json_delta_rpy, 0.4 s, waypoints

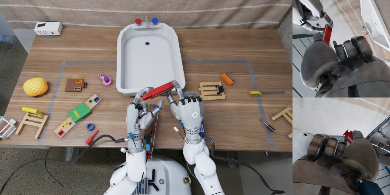R 510 -77 247, 93 36 -3, -16 34 -93, 26, tips -48 -145 233, -47 -179 233, -20 -142 134, 1 -143 131, 21 -149 123. L 471 -26 241, 55 -82 17, 82 57 7, 44, tips -68 140 220, -69 195 221, -32 149 122, -11 151 120, 9 156 112. Camera 158 9 845, 46 1 -89, -1 -100 -1

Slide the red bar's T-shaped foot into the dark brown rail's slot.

{"right": {"position": {"x": 0.1, "y": -0.2, "z": -0.3}, "rotation": {"roll": 0.0, "pitch": 0.1, "yaw": 0.0}, "grip": 0.00, "thumb": {"thumb_x": 0.1, "thumb_y": 0.2, "thumb_z": 0.0}, "index": {"index_x": 0.2, "index_y": 0.6, "index_z": -0.1}}, "left": {"position": {"x": 3.2, "y": -4.2, "z": 1.5}, "rotation": {"roll": -0.7, "pitch": 0.1, "yaw": 0.6}, "grip": 0.45}}
